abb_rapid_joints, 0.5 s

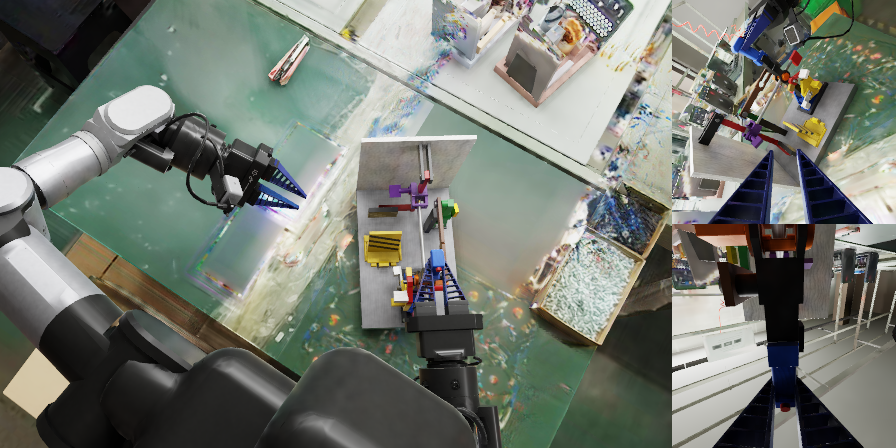R joints -15 -50 63 -127 -99 -39 18, 359 -16 274, 82 57 -2, -57 82 0, 20. L joints -17 83 -32 -85 -21 -67 66, 338 242 241, 13 -92 -37, -73 16 -66, 25. Camera 118 25 1130, 24 15 -96, 53 -85 0
T_ROB_R: MoveAbsJ [-14.7,-50.5,62.6,-126.7,-98.8,-38.7,17.6], vmax, fine, tool0;
T_ROB_R: g_MoveTo 19.6;
T_ROB_L: MoveAbsJ [-16.9,82.5,-31.6,-85.4,-21.0,-66.5,66.0], vmax, fine, tool0;
T_ROB_L: g_MoveTo 25.2;

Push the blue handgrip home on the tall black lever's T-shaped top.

T_ROB_R: MoveAbsJ [-12.4,-50.4,65.4,-121.2,-79.9,-43.6,33.2], vmax, fine, tool0;
T_ROB_R: g_MoveTo 0.0;
T_ROB_L: g_MoveTo 26.0;
